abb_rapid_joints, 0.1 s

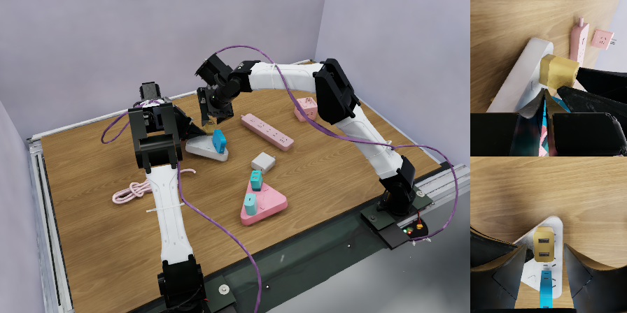R joints 35 138 125 -39 15 38, 503 21 84, 61 12 -78, -7 -98 -21, 49. L joints -14 137 107 -25 44 -36, 491 59 59, 22 -77 -60, 6 -60 80, 0. Camera -342 371 837, 62 -33 -71, -46 -89 1
T_ROB_R: MoveAbsJ [34.7,138.1,125.5,-39.0,15.0,38.5], vmax, fine, tool0;
T_ROB_R: g_MoveTo 48.9;
T_ROB_L: MoveAbsJ [-13.7,137.3,106.9,-25.5,44.1,-36.1], vmax, fine, tool0;
T_ROB_L: g_MoveTo 0.0;

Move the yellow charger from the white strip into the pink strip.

T_ROB_R: MoveAbsJ [34.9,138.9,125.2,-37.7,15.2,38.7], vmax, fine, tool0;
T_ROB_R: g_MoveTo 48.0;
T_ROB_L: MoveAbsJ [-13.3,138.7,105.4,-23.8,44.8,-35.8], vmax, fine, tool0;
